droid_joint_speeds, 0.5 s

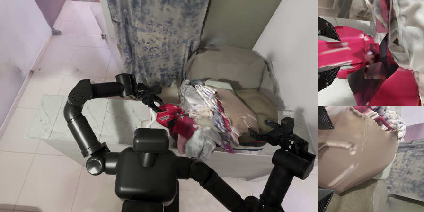R joints 61 -51 -106 -114 -44 55 81, 265 -551 300, 70 40 -59, 49 -87 -1, 103. L joints 54 148 56 -107 84 24 -32, 422 -41 128, -4 -60 -80, -100 8 -1, 48. Camera -179 -43 1240, 48 1 -88, 7 -100 2

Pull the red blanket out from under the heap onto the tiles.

[0.00, 0.00, 0.00, 0.00, 0.00, 0.00, 0.00, 0.00, 0.17, 0.15, 0.02, 0.01, 0.10, -0.01, 0.28, 0.67]
